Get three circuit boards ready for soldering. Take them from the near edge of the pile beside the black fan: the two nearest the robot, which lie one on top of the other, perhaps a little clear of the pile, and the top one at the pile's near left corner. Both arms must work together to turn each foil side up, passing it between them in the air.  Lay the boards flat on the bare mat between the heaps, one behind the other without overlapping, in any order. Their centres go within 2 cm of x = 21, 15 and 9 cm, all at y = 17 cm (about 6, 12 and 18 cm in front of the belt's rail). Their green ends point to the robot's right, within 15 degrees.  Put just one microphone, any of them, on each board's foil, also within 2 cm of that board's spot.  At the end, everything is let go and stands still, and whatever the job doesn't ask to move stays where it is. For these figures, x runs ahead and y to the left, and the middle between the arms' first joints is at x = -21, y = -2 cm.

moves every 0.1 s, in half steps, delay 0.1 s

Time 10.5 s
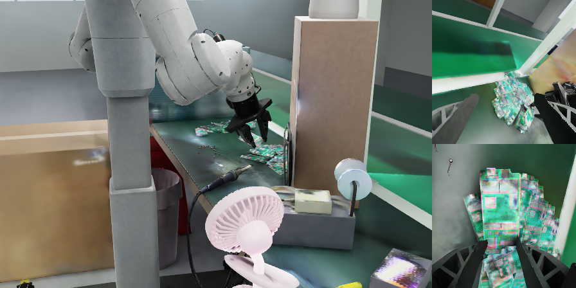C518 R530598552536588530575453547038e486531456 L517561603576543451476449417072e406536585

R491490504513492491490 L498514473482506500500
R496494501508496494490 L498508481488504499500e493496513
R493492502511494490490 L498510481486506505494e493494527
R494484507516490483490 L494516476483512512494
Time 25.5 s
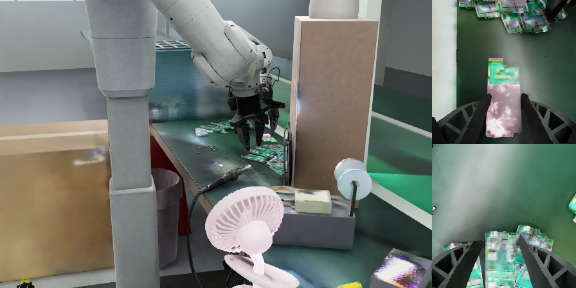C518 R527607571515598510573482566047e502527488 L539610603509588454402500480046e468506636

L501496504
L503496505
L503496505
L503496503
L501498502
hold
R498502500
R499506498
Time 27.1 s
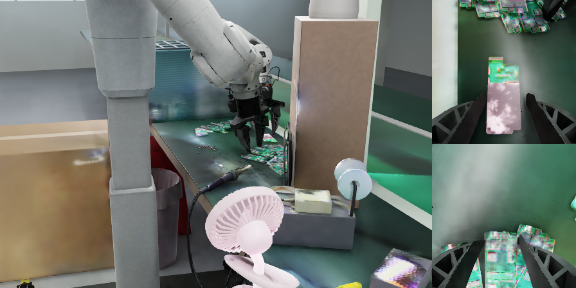C518 R527609571516598510573481566047e502527487 L539609604509588454402500480053e468505636

R500500500
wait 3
R500500498
R503502497
R505502495
R505502495500500498482
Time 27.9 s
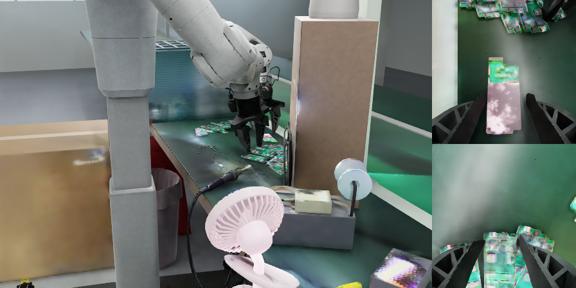C518 R527609571516598511573481566047e502527487 L539609604509588454402500480053e468505636

R505502495500500498482
R500500498500500500489
R498500501500500500492
R498500501500500500492
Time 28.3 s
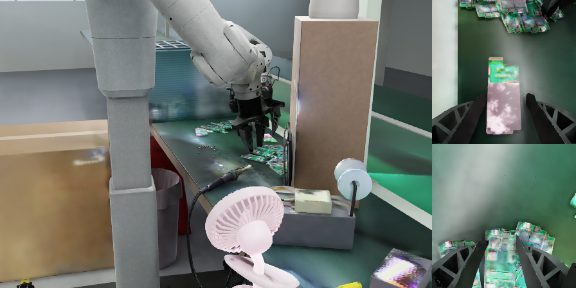C518 R528609570516598510573481566038e502527487 L539609604509588454402500480053e468505636

R498500501500500500492
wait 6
R498490501 L499488498
R495478503 L499476498
R497472503507498496490 L492472492489492510500
R498474501515494489490 L483474484481484520500
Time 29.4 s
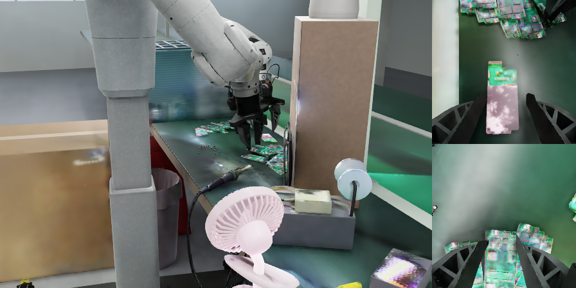C518 R527606570516598511573480566038e502527486 L538606602508587452402498479053e467504637

R490478498520492486490 L480480483479482526500
R484478496524490487490 L477484476477482525500
R483478496524490485490 L478484474477482525500
R483478496524490485490 L474484473477482527500
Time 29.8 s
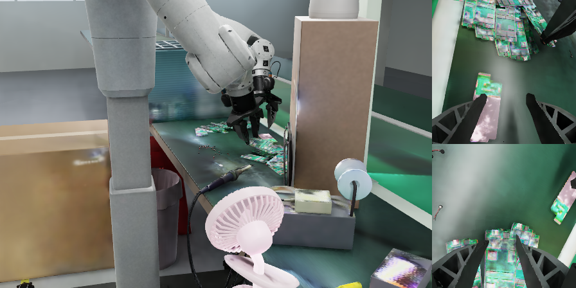C518 R525602570525593526566464566038e499529475 L534601599501580440408477469053e468505636

R480478497524490485490 L476484473477482525500
R483478496524490485490 L476484473477482525500
R483478496524490487490 L474484473477482527500
R485478494524490487490 L474484473475484527500
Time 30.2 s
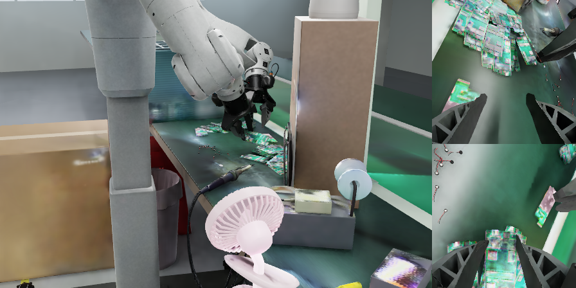C518 R521597570532584544556446563038e493529463 L530596594496568427419455463053e467507635

R485478494524490485490 L474484473475484525500
R485480494524490485490 L476484473477482525500
R483480494524490485490 L473484475477482527500
R483480492524490485490 L472484479477482527500
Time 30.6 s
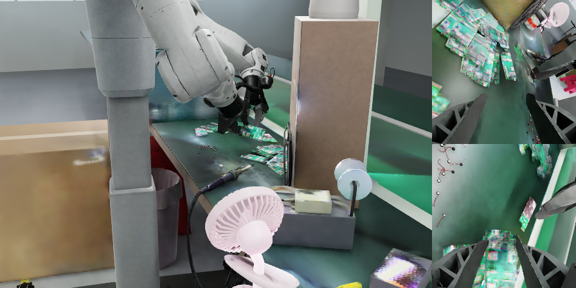C518 R519592570536570561545429555038e487528452 L526591588495553415433435463053e466510634

R481482493522490487490 L473486477477482527500
R481482493522490487490 L473484477477482525500
R483480494524490485490 L473484477477482525500
R483484492522490485490 L471484476477484527500e480504507
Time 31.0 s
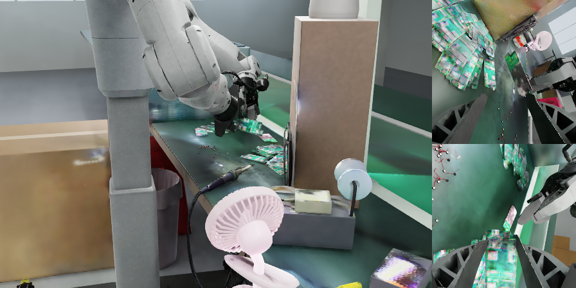C518 R515586569538551577531415542038e482525445 L521586583499535406453417469053e462512635

R484488490522490487490 L471484476477484527500e480504507
R483486492522490487490 L468486478479484528500
R484486490522492485490 L468486478477482527500
R483484492522490485490 L469484476477482527500
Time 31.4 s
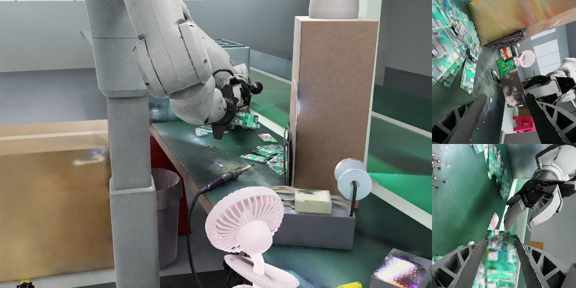C518 R512582569537535586520407530038e479524441 L517582578505521402471407478053e457513636

R484488490522490487490 L469484476477484527500
R486486490522490487490 L471484476477484527500
R483486492522490487490 L471486476477482527500
R485484494522492485490 L469484476477482527500
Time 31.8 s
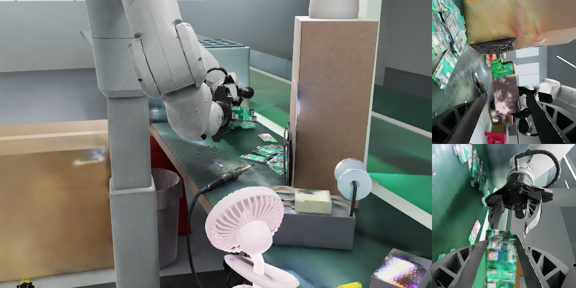C518 R508577567533513594506401512038e477524440 L513577573517505402493400494053e450515637

R491494496513496491490 L477494486486492517500
R497504497 L486502497497498505500
L496502499
L496502499
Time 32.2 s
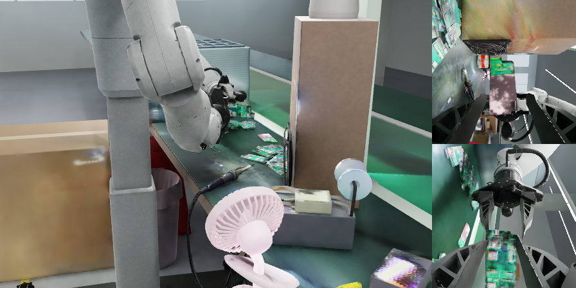C518 R507576567532507595502400507038e477525441 L510576571521500402500400500053e446515637

L496502499
hold
hold
hold
hold
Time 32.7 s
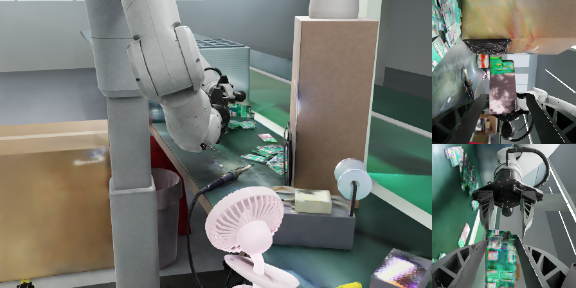C518 R507577567532507595502400507038e477525441 L509576571521500402500400500053e446515637

hold
L504502484501506502500e512504495
L507502454505518503500e527506490
L508498442506520501500e534506488
L509492465502512500500e520504493
L502496490
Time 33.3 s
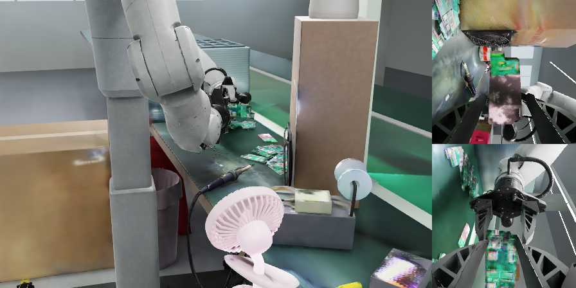C518 R507577567532507595502400507038e477525441 L510577564512504401502400496053e449516636

hold
hold
hold
L502500499499500498477
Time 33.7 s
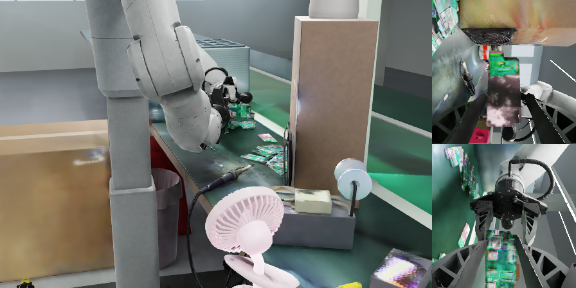C518 R507577567532507595502400507038e477525441 L510577564511504401503400496053e450516636

L502500499499500498477
L500500498500500500486
L500498498500500500492
L500498498500500500492
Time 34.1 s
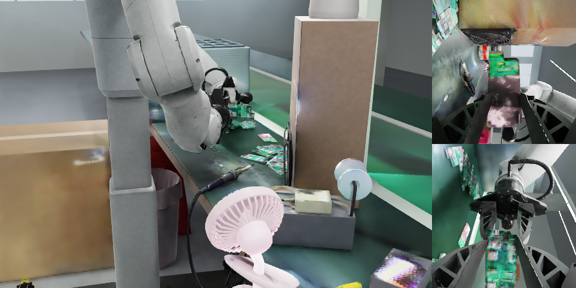C518 R507577567532507595502400507038e477525441 L510577564511504401502400496038e450516636

L500498500500500500492
R500500500500500500514
R500500500500500500510
R500500500500500500506
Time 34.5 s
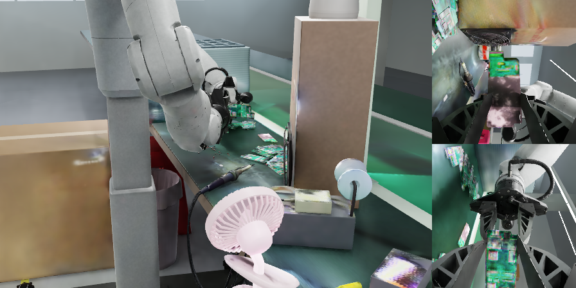C518 R507577567532507595502400506044e477525441 L510577564511504401502400496038e450516636

hold
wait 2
R501504488493500504500 L504508509508506492490
R501508478488502507500 L505516520515512481490
R501506478490502506500 L508514518513510482490
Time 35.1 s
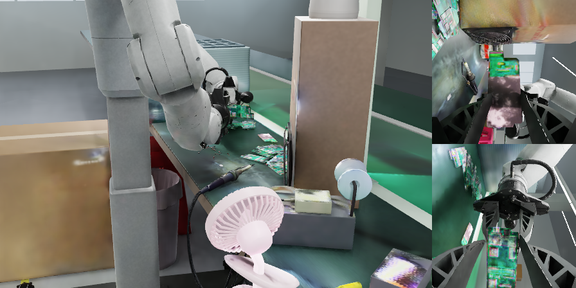C518 R507577566531511594504401510047e477524440 L510578565508507401498400493038e451516636

R503506488488504507500 L508514516514510483490
R508512494483506512500 L506518516517514480490
R507504496487504511500 L508512516513512482490
R511504497485504509500 L508514516512510484490
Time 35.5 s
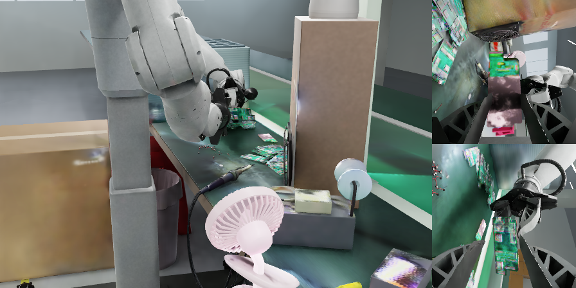C518 R507580563533523592512403520047e477521437 L512581569502517401484403483038e454514636

R513510497481506510500 L508518518517512481490
R511504498485506509500 L506514516514512483490
R511506497487504509500 L508514516514512483490
R512512495483504512500 L507518520515514479490
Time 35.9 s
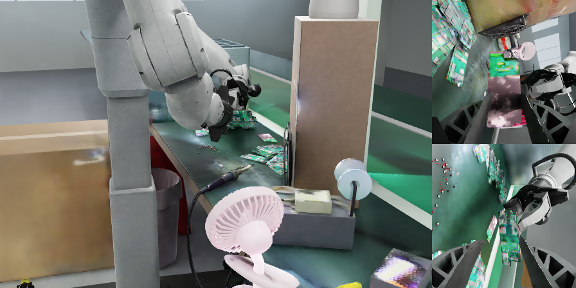C518 R509582563533536587519407531047e479519436 L513584573497527404470408475038e457512636

R513508497485504509500 L508514516513512482490
R513504499485506509500 L506512516514510483490e517482506
R513510497483506512500 L506516518517512480490e515480508
R510504502487504509500 L505512520514512483490
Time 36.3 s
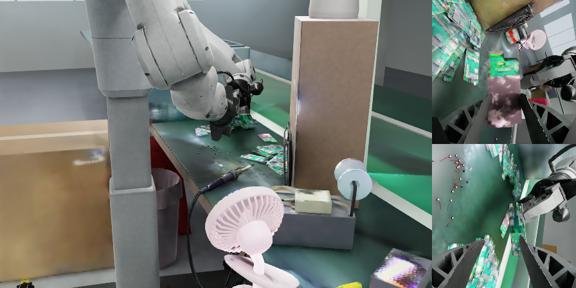C518 R511585562532551580530415543047e481519437 L515588577493539408454417468038e460510637

R513506499485504509500 L507514520514512485490
R511512498483506512500 L507518522517514481490
R512504501485504509500 L508514518514510483490
R510506500485504509500 L506514518513510482490
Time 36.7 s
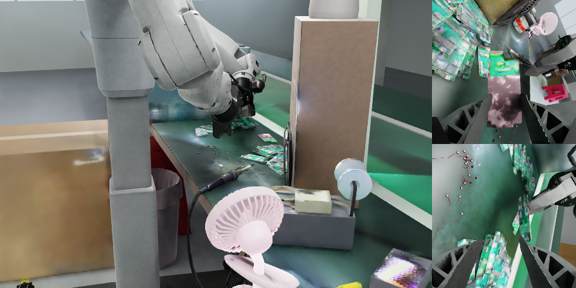C518 R513588561530562573537422551047e483520439 L516590580491549413442427464038e462507638

R513510497483506510500 L505518522517514480490
R512508501487504509500 L506514518514512483490
R512508501485504509500 L506512518513512482490
R514514495481506512500 L504518524517512481490
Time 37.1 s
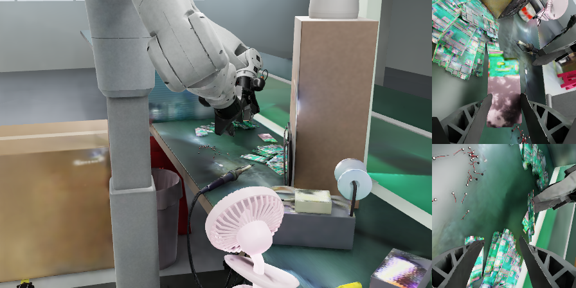C518 R514590561527571565543431558047e486521442 L518593584491558419431438463038e462506639

R513510499485506509500 L505514520514510485490
R515510499485506509500 L505514520514512483490
R513516497483506512500 L505518522517514480490
R515510499485504509500 L504512517514512483490
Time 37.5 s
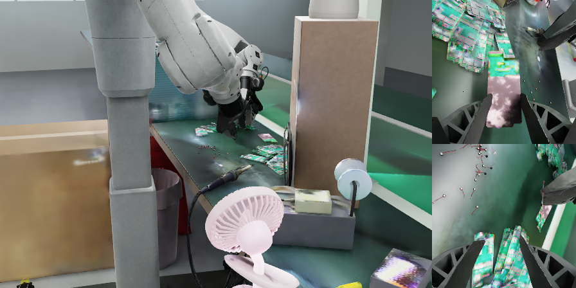C518 R515593560523581555550442564047e490522447 L519596588493568427421451463038e461504640

R515512497484504508500 L505512520512510484490
R514516495481506512500 L507516522515512481490
R513514499485506509500 L504516519514512483490
R513514497487504509500 L502512517514512485490
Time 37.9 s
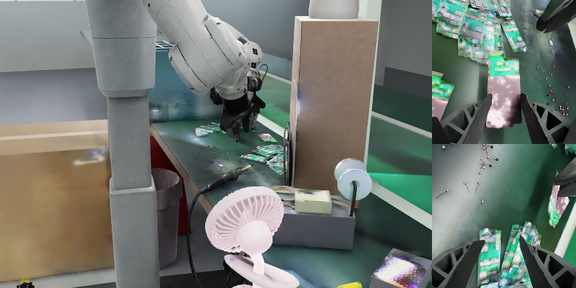C518 R517596560518588544556454569047e494524453 L521599592496575435413466465038e460502642

R509516496485504511500 L504514519514510485490
R515512497485506509500 L506514518512510484490
R508508500490504506500 L501510513509508490490
R509508498491502504500 L502508511509508490490
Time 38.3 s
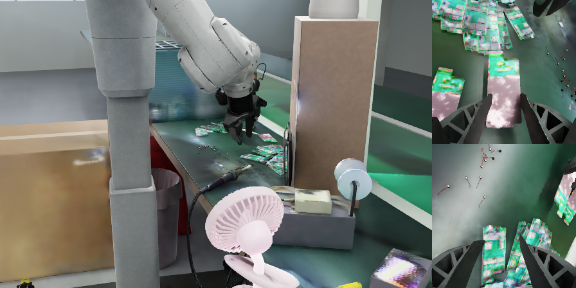C518 R519598559513593535561465571047e498524459 L522602595500581442407478469038e459501643

R507510496488504505500 L503510513509508488490
R507512496488504507500 L501510513509508488490
R505512497490502508500 L499510512509508490490
R505510497492502506500 L498508508508506494490
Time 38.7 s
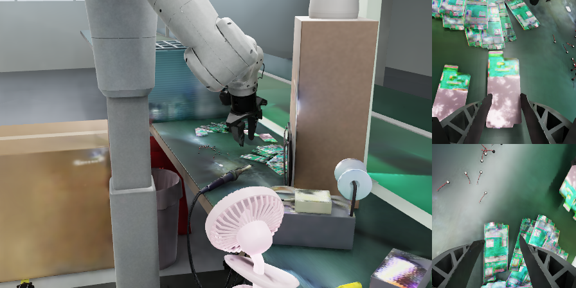C518 R520600559510596527564473572047e500524463 L523604598504585447404488473038e458500644

R505510497492502506500 L500508508505504495490
R505510497490504506500 L500508508505504495490
R505508497491504504500 L500508510505504495490
R502508499491502504500 L499508506503504495490
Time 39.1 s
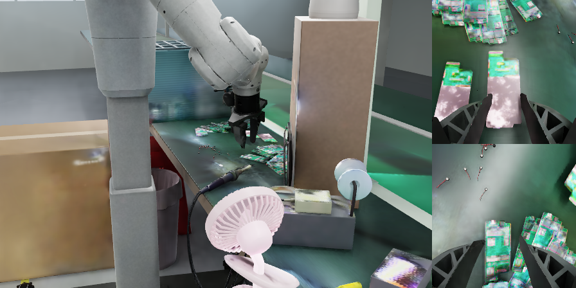C518 R521601558506598521566481572047e502524468 L523605599507587451403494476038e458499644

R503510497493502504500 L501508506503504495490
R505508497493502504500 L497508505
R503508497495502505500 L495508505502502499490
R502506499495502503500 L497508505
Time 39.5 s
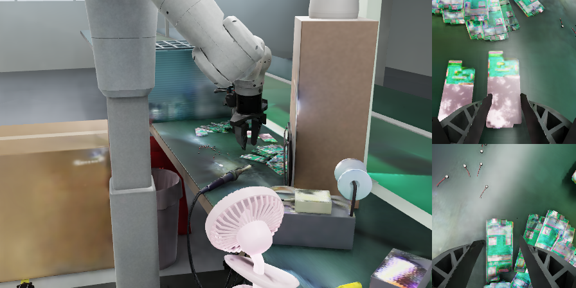C518 R522603558503599516567486573047e504524471 L524606601509587452403497477038e457499644

R503508497493502504500 L495510505502502499490
R505506497493502504500e519486517 L495510503
R505508497493502504500e521484515 L495510503
R507508496493502502500 L497510503502502499490
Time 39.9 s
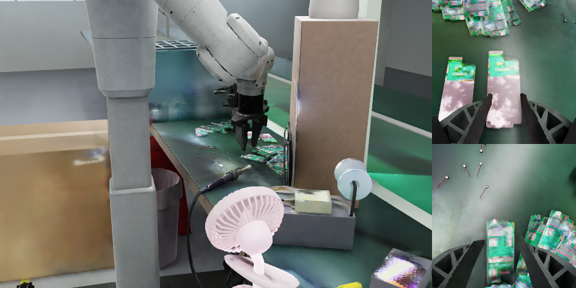C518 R522604558500599512568491572047e506523474 L524607602509588453403498478038e457499644

R503508497493502504500 L496510501
R503508497493502504500 L494510499
R502508499493502504500 L496510501500502498490
R501506496e512490509 L496508501
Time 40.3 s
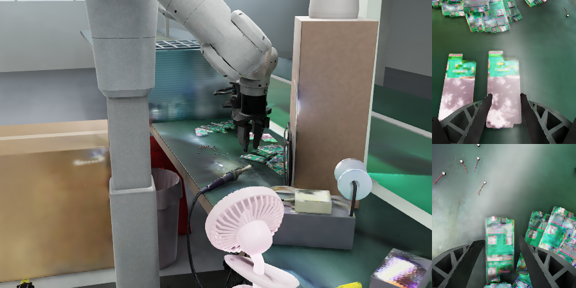C518 R523605558498600508569496572047e507522477 L525608602510588454402500478038e457500644

Re510490502 L494506499
R505502495 L496504499
R501502496 L496504499
L496504499
